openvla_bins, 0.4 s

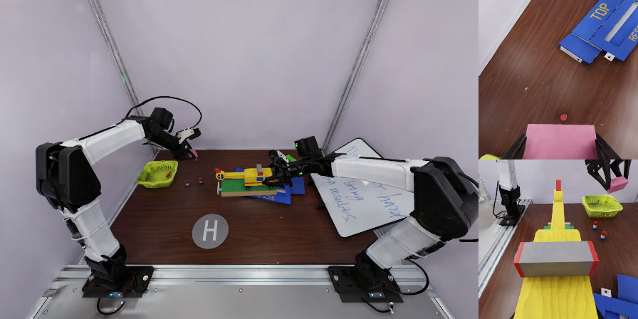R 97 69 616, -94 30 18, -4 -61 79, 44. L -214 -27 729, 54 37 75, 44 64 -63, 54. Camera 651, -1 -78 -63

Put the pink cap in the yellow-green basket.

128 128 128 128 128 128 0 95 134 147 132 115 134 36
